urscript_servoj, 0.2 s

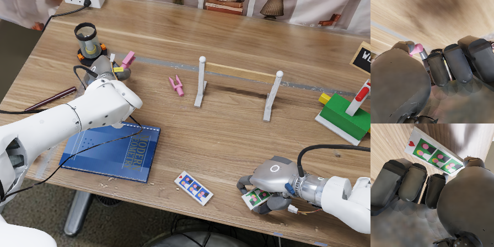R joints -46 -61 -44 -121 -43 13 25, 360 -42 39, -8 12 -99, -77 -63 -1, 38, tips -46 -140 236, -44 -187 235, -11 -138 135, 9 -142 131, 21 -151 119. L joints 11 52 69 -87 -56 44 55, 671 381 60, 54 -23 -81, 24 96 -11, 12, tips -48 160 225, -48 181 225, -18 148 133, 0 151 127, 13 162 117. Camera 28 57 903, 51 11 -86, 20 -98 0
servoj([-0.8043, -1.0716, -0.7652, -2.1179, -0.7441, 0.2225, 0.4416]) # right
rq_move(155) # right
set_thumb([-0.046, -0.140, 0.236]) # right
set_index([-0.044, -0.187, 0.235]) # right
set_middle([-0.011, -0.138, 0.135]) # right
set_ring([0.009, -0.142, 0.131]) # right
set_little([0.021, -0.151, 0.119]) # right
servoj([0.1983, 0.9120, 1.2114, -1.5138, -0.9745, 0.7634, 0.9679]) # left
rq_move(221) # left
set_thumb([-0.048, 0.160, 0.225]) # left
set_index([-0.048, 0.181, 0.225]) # left
set_middle([-0.018, 0.148, 0.133]) # left
set_ring([0.000, 0.151, 0.127]) # left
set_little([0.013, 0.162, 0.117]) # left

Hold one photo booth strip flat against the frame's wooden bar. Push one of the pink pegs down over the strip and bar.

servoj([-0.7562, -0.9983, -0.7954, -2.1293, -0.8648, 0.1847, 0.4956]) # right
rq_move(255) # right
servoj([0.3158, 0.9805, 1.1987, -1.6430, -0.8317, 0.6745, 1.0206]) # left
rq_move(255) # left
